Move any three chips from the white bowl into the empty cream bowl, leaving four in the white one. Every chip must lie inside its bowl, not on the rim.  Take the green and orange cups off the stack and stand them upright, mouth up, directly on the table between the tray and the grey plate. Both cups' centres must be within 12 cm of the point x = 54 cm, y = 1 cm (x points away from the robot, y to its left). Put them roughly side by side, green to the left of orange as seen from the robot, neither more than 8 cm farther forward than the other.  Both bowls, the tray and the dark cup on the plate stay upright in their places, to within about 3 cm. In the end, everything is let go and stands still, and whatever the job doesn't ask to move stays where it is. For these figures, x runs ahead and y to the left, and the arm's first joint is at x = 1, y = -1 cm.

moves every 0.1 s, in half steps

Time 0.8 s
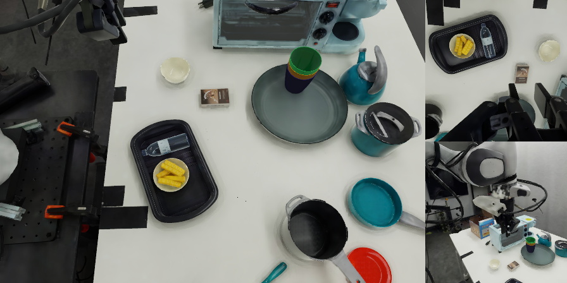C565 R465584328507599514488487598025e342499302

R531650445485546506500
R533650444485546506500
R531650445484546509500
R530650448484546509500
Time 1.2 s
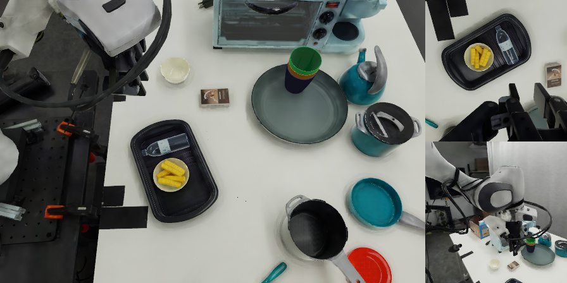C565 R469605321505600507511493599025e355494307

R531652450485544511500
R530652453487542510500
R530654455489540509500
R529656458489538509500
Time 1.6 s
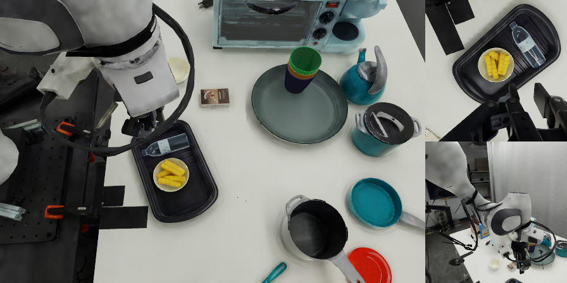C565 R472627314501600500531499595025e376492310

R524646465490530506500
R523634475493524504500
R520608486497516502500
R517584493498510501500
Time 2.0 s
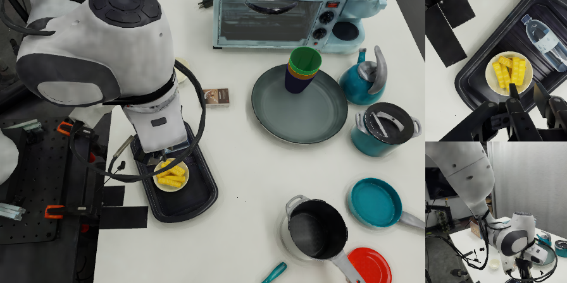C565 R474646310498600497541504591025e396494309

R514550496
R512526497
R511508496
R509498495
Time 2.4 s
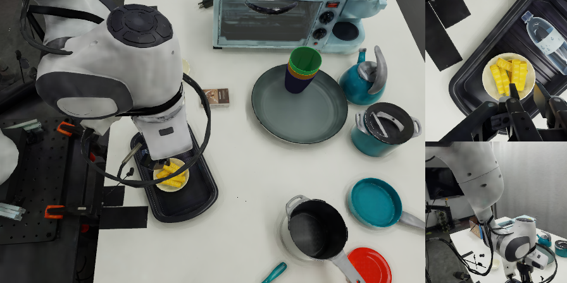C565 R475651311497600497542504591025e404496308

R506496494
R503498494
R501498495
hold
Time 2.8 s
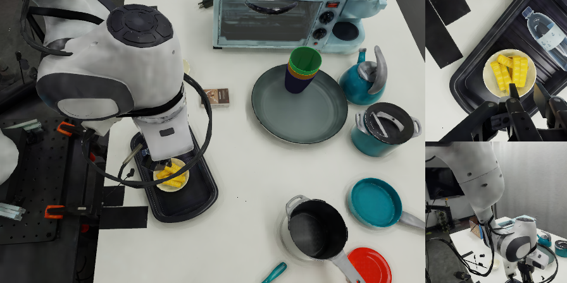C565 R476651310498600496542504590025e404496307

hold
R497500502
R497500502
R496500500
